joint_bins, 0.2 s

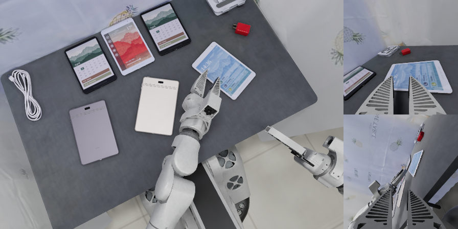R joints -127 -12 30 -102 73 -40 47, 118 -272 64, 87 49 -2, 12 -26 -96, 39. L joints 64 15 47 -91 -5 26 -10, 364 -180 51, 64 -66 -40, -77 -58 -28, 39. Base. Camera 168 55 774, 18 -8 -98, -41 -91 0

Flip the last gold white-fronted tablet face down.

126 129 131 134 137 119 129 85 122 117 125 145 121 125 124 84 128 128 128
